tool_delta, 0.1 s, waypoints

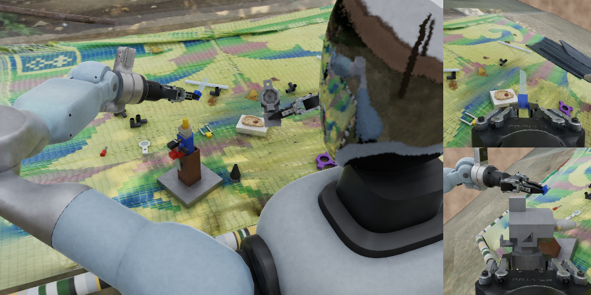R 125 620 819, -91 40 -8, 17 54 82, 43. L -74 625 918, 68 49 55, 72 -27 -64, 15. Camera 883, 0 66 75, 100 0 0

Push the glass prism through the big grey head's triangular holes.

R506497501503491489457 L500529496487498509485
